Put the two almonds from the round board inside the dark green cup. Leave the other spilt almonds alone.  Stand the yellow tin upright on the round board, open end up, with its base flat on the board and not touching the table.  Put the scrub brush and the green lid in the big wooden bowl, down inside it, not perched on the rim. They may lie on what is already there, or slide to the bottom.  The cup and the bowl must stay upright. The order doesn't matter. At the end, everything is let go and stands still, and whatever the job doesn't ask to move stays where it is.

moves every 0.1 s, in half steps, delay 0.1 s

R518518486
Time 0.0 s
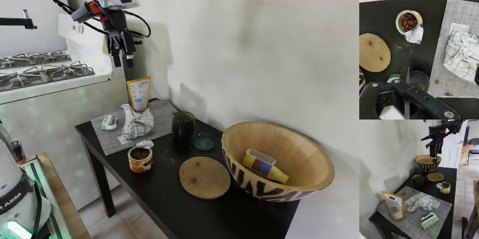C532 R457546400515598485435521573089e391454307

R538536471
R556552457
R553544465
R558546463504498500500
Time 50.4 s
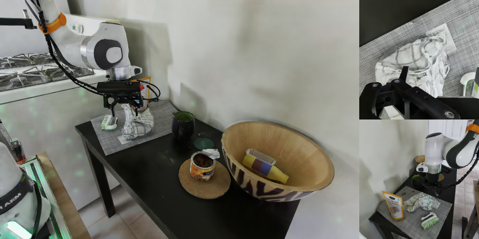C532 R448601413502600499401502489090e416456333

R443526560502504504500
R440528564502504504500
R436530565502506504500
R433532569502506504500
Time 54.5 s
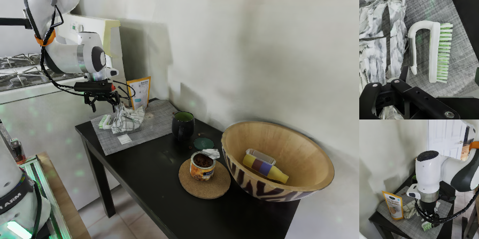C532 R416611436500600500400500495090e423465352

R471508503
R478506505
R481504506503504501500
R485504506
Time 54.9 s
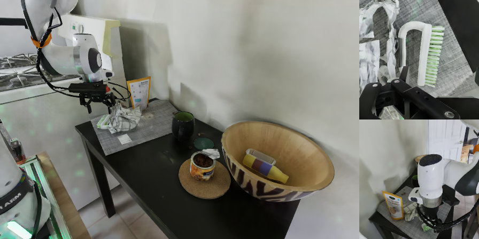C532 R411612436500600499400500497090e422466353

R485504506
R485504506
R489504505
R493502505
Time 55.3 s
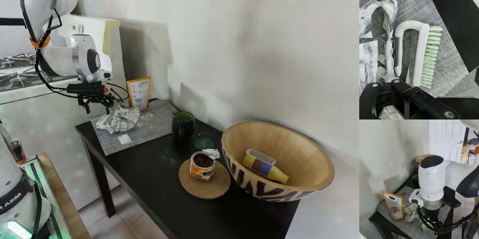C532 R409613436500600499400500498090e422466354

R497502503
R500500504
R500500504
R500500504
hold
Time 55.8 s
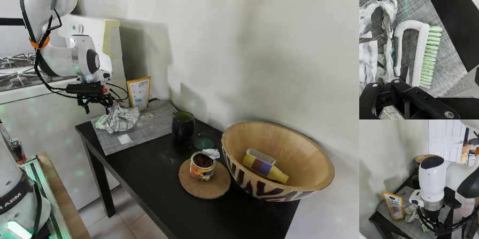C532 R409613436500600500400500498090e422466354

hold
hold
hold
hold
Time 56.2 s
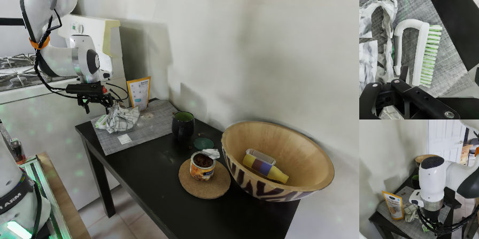C532 R408613437500600500400500498090e421466354

R502458499
R502416499
R510378498
R524350490497494497500
R545342483496478495500
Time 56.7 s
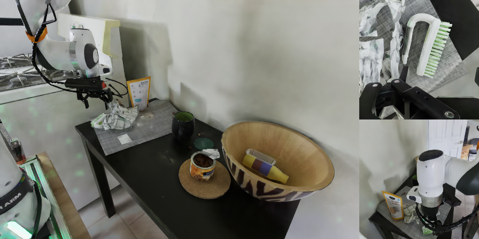C532 R408605440498600502400498500090e420464350

R558346478496464495500
R579368476494456496500
R594388476495452498500
R599418478493454499500
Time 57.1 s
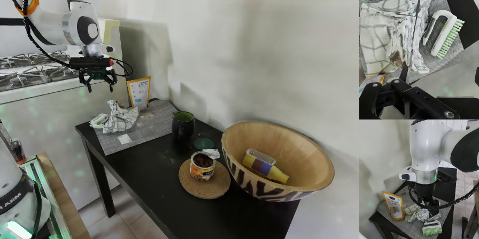C532 R417585441500600503401501485090e413457339

R594444481492458501500
R580462484493464503500
R550474486493474505500
R538482487494478507500
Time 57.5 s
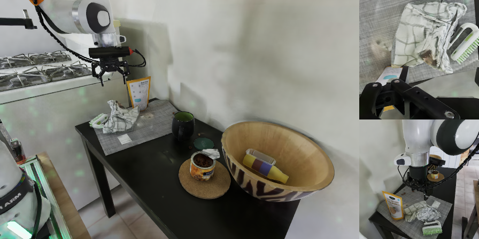C532 R433577441503600503406503467090e412456335

R530486488494480507500
R528490490494480507500
R527490491494482507500
R522490491494484507500
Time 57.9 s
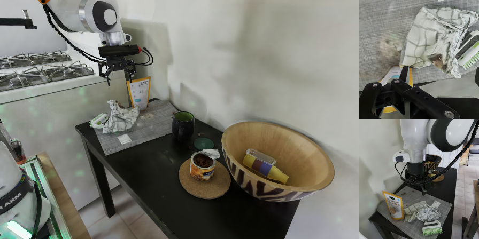C532 R439576441503600503409503459090e414456335

R518490491494486507500
R513490490493488505500
R513490490493488505500
R513490490493488505500
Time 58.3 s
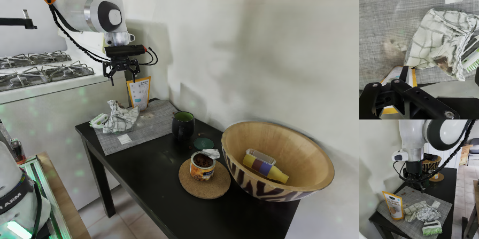C532 R443576441502600502411503455090e415457336

R513490490495488504500
R510490487495490504500
R505492487495492504500
R499492487495494504500
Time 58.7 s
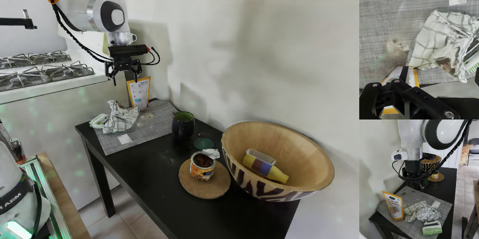C532 R445576442502600502412503453090e416457336

R497492488495494504500
R497490488495494504500
R497490488495494504500
R496490491495496504500
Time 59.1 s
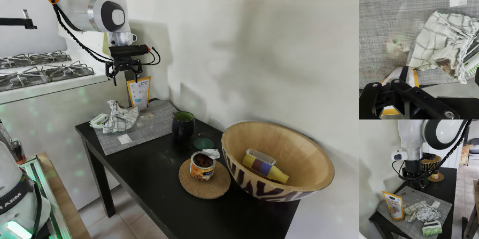C532 R445576441501600502413502451090e416457336

R495492493
R494494496
R494496496
R497498497
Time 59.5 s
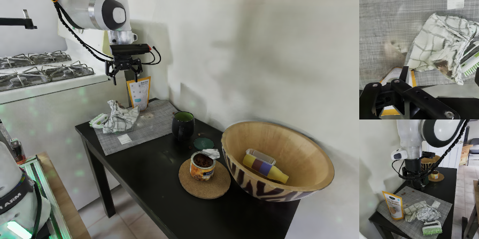C532 R445575440500600500413500450090e417457336

hold
hold
hold
hold
R474510489499514498483
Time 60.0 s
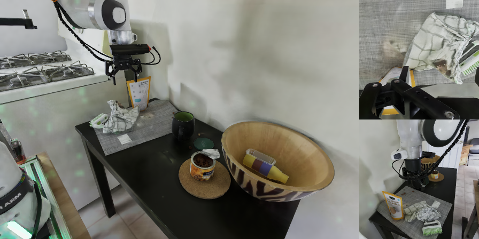C532 R445575440499600500413499450090e416457336

R449524480499528498483
R446526479499528498485
R443544478501534497500
R447558483505540496500
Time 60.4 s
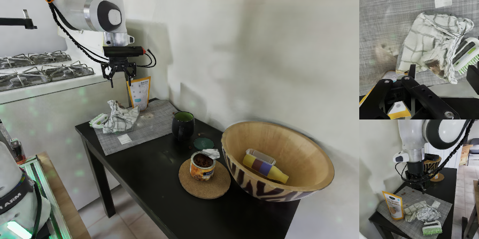C532 R438578438498600497409497460072e415456336

R460554488505534496500
R468570491505536496500
R475582497505538496500
R482574503505532496500
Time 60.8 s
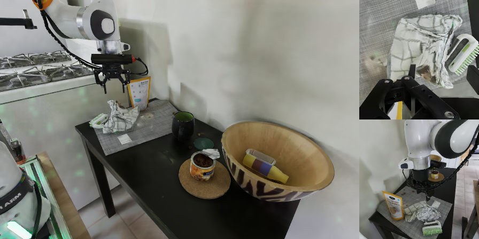C532 R433584435498600498403498475072e415457336

R485584506505522496500
R491584510505512496500
R494584511505508496500
R494566511506504498500
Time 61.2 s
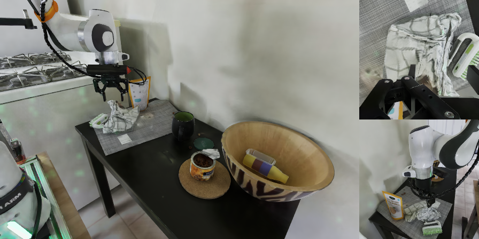C532 R431595434499600498401499485072e419459340

R494560511506504498500
R495552513
R494550511
R494546511
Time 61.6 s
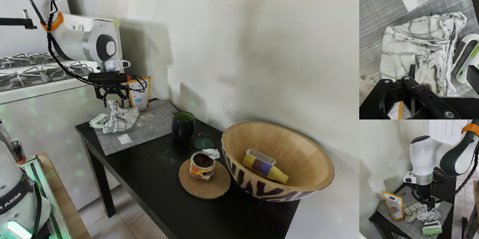C532 R431601434499600498401498486072e422461344

R493544509
R493540509
R494538511
R494536511
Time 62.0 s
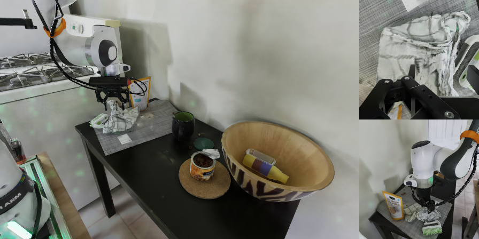C532 R431605434499600498401498486072e424462346

R494534511
R494530511
R494524511
R494520511
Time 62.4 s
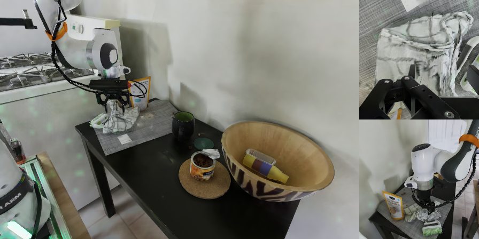C532 R431607434499600498401499486072e425463348

R494518511
R494518511
R494518511
R493516509
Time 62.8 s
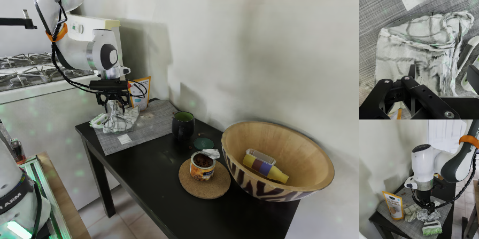C532 R431608434499600499401499487072e425464348

R495512504
R496508502
R497508499
R497506497
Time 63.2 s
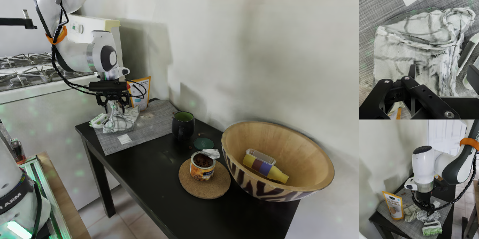C532 R430609435501600501401501487072e425464349

R498506496
R498504496
R498504496
R498504496
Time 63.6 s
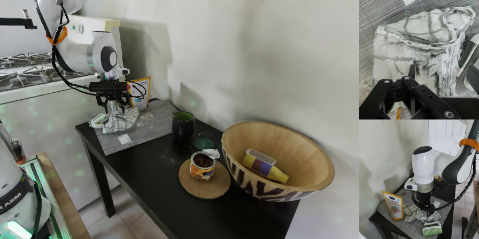C532 R430609435500600501401500487072e426464349

R498502496
R498502496
R498502496
hold
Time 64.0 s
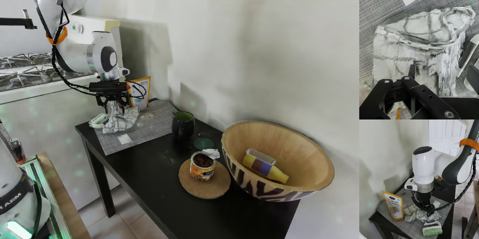C532 R430609435500600501401500487072e426464349

hold
hold
hold
hold
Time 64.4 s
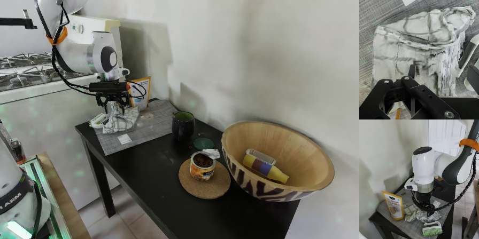C532 R430609435500600501401500487072e426465350

hold
hold
hold
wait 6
R502500499498500501460
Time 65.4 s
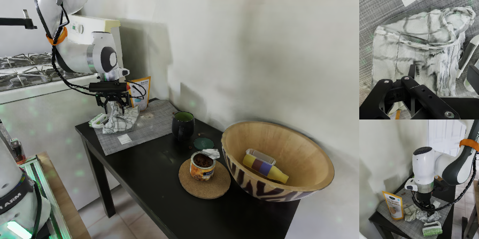C532 R430610435500600501401500487072e426465350

R502500499498500501460
R502500499498500501460
R502500499498500501460
R504500498498500501460
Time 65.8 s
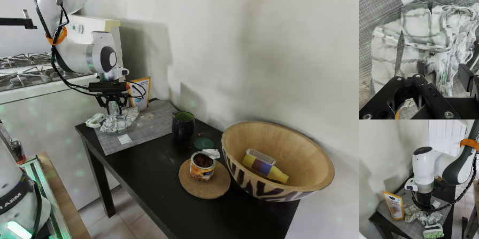C532 R429609435500600501401500487046e426464349

R505502496498500501468
R500506496498500501477
R500506496498500501477
R500506496498500501477
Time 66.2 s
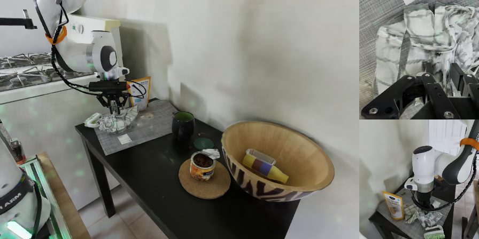C532 R430609436501600501401501487031e425464349

R500506496
R500506496
R500506496
R500506496
R500506496
R500506496
R500506496
R500506496
R500506496
R500506496
R500506496
R500506496
R500506496
R500506496
R500506496
R500506496
R500506496
R515494489498498501490
R530484483
R547480476498490501490
R565476469498484501490
R573476463497482499490
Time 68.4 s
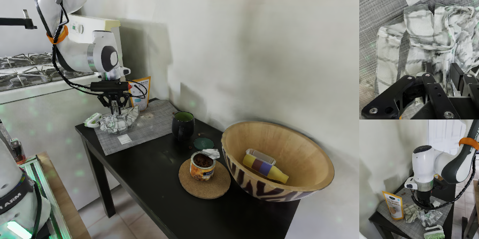C532 R432608435500600501401500485031e426464348

R576474464497480499490
R556476473497486499490
R548476476499486498490
R545478477499488498490
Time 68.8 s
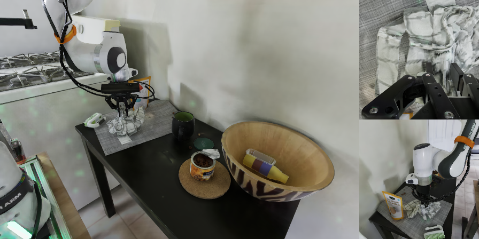C532 R441608431499600501403499477030e428463346

R543478478499488498490
R538478482499490498490
R535482485499492498490
R530484488499494498490
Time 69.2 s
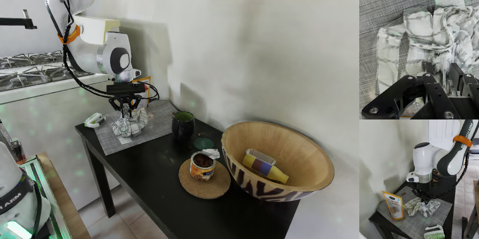C532 R446608429499600500404499472030e429463345

R530488488
R531490487499496498490
R533492486
R535494485499494498490
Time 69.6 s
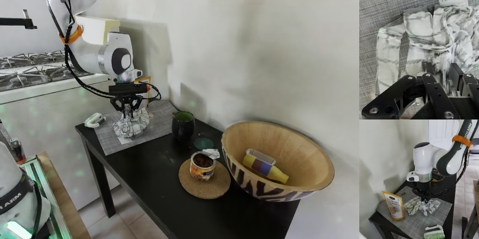C532 R447608428499600500405499470030e430463344

R533494486
R530494488
R526494489
R524494490
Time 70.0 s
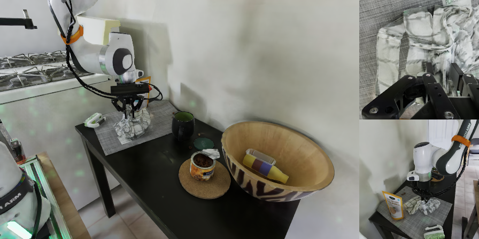C532 R449608427499600500405499469030e430463344

R522494491
R522494491
R522494491
R522494491
R520494492
R520494492
R520494492
R520494492
R520494492
R520494492
R522490491
R522486491
R524480490
R524476490
R522476491
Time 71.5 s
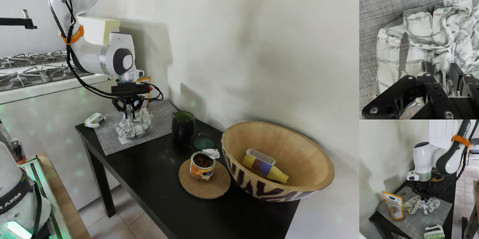C532 R449608427499600500405500468030e430463344

R520478492
R517478493
R517478493
R517478493
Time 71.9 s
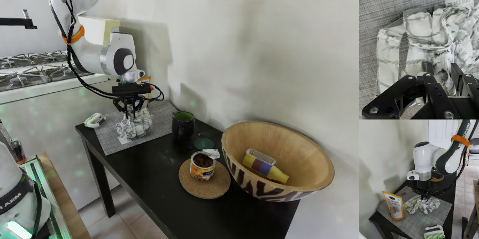C532 R450608427499600500405500468029e430463344

R515478494
R513480495
R507482497
R503486501
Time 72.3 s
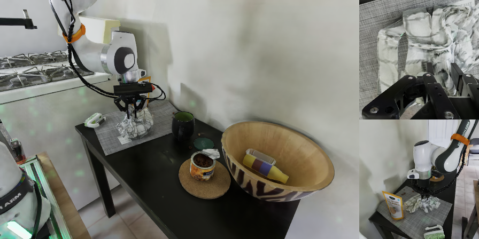C532 R452607425500600500405499468029e430462343

R500490504
R498492505
R498496505
R500498504
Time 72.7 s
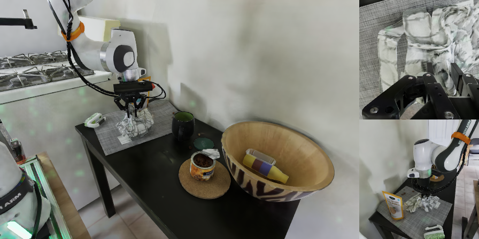C532 R452606425500600500405500468029e429462342

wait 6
R501506502
R501512502
R501518502
R501518502501500502514
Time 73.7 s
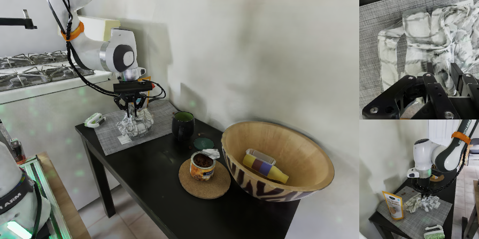C532 R452606425500600500405500468029e429462342

R501518502
R502516504
R502516504502500499496
R500516504502500499489
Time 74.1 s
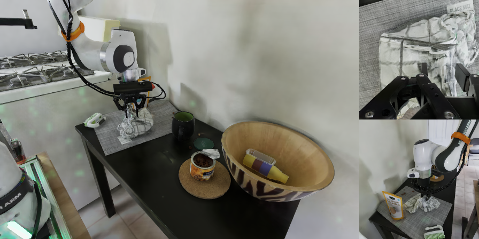C532 R452606425500600499405500468043e429462342

R500514506502500499491
R500512506
R500510506
R500506504
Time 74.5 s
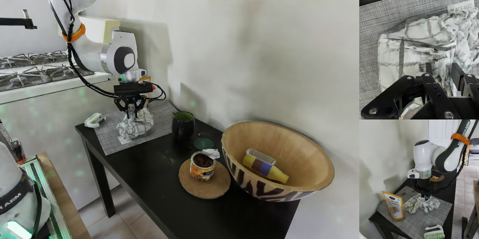C532 R452607425500600500405499467032e430462342

R500504504
R500502504
hold
hold
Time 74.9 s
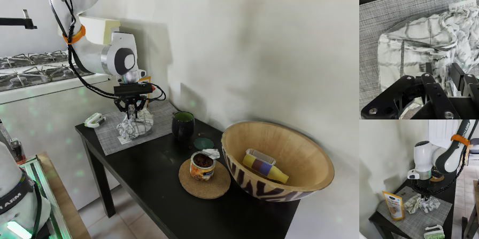C532 R452608426500600500405500467032e430463343

R501500502500500500510
R501500502500500500510
R500500500500500500508
hold
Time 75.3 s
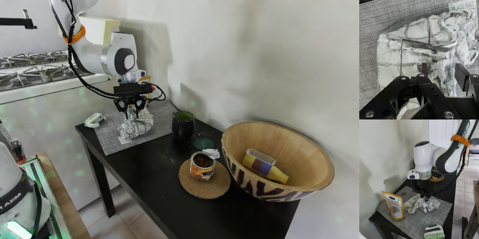C532 R452608426500600500405500468043e430463343

hold
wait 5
R500498500500500500510
R500498500500500500510
R500498500500500500508
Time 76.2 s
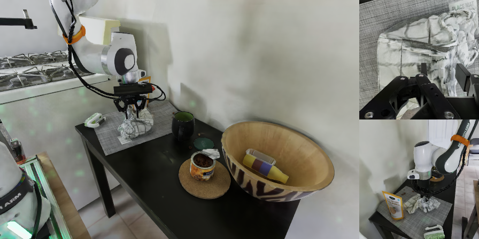C532 R452608426500600500405500468049e430463343

hold
hold
hold
hold
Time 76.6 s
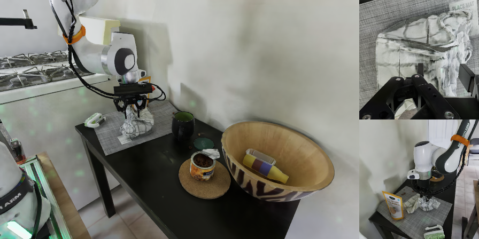C532 R452608426500600500405500468053e430463343

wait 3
R500498500500500500510
R500498500500500500510
R500498500500500500508
hold
